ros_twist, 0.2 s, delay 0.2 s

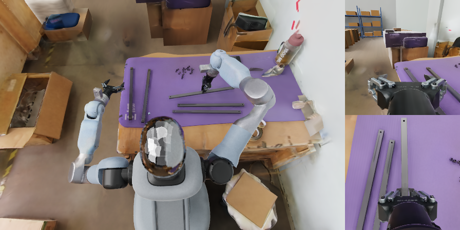R 578 -250 63, -2 17 -98, 99 13 0, 21. L 656 331 119, 92 -26 -30, -27 -96 0, 103. Camera -147 -27 1111, 46 -1 -89, -4 -100 -1

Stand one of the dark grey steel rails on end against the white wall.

right_twist: {linear: {x: 0.001, y: -0.011, z: 0.035}, angular: {x: 0.01, y: 0.00, z: 0.00}}
right_gripper: {position: 0.000}
left_twist: {linear: {x: 0.000, y: 0.000, z: 0.000}, angular: {x: 0.00, y: 0.00, z: 0.00}}
left_gripper: {position: 0.103}
